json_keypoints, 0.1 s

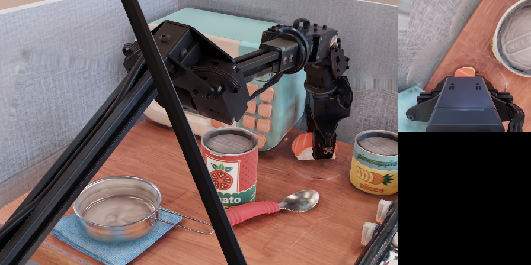R 532 -19 22, 27 1 -96, -78 -59 -22, 30. Camera -125 -269 411, 72 49 -48, 56 -83 0
{"arm": {"points": [499.9, -19.9, 137.6, 551.2, -4.1, 27.5, 512.7, -33.1, 16.4]}}

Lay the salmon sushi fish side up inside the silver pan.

{"arm": {"points": [494.0, -28.5, 158.1, 533.7, -21.4, 44.6, 518.1, -33.1, 40.2]}}
